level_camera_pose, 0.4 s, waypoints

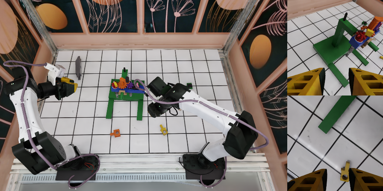R 61 815 381, -26 95 17, 79 10 61, 28. L -299 684 445, 69 47 55, 70 -25 -67, 29. Camera 967, 1 87 49, 100 -1 0
R515704345474595517579510561028 L425671361569547555570475433029

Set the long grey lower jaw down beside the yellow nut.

R524717341494600506586502551027
